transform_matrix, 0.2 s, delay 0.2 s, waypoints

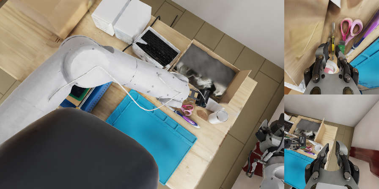R 459 -351 247, 79 21 -58, 24 -97 -2, 21. L 438 -71 20, 22 -13 -97, -95 -27 -18, 17. Camera 198 -39 941, 17 11 -98, 54 -84 0
right matrix: 0.566 0.241 0.788 0.459 0.122 -0.970 0.209 -0.351 0.815 -0.022 -0.579 0.247; gripper: 0.021
left matrix: 0.237 -0.946 0.219 0.438 -0.955 -0.268 -0.126 -0.071 0.178 -0.180 -0.968 0.020; gripper: 0.017

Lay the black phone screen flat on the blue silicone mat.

right matrix: 0.569 0.241 0.786 0.459 0.125 -0.970 0.207 -0.351 0.813 -0.020 -0.582 0.247; gripper: 0.020
left matrix: 0.230 -0.948 0.219 0.437 -0.958 -0.260 -0.120 -0.071 0.171 -0.182 -0.968 0.011; gripper: 0.018
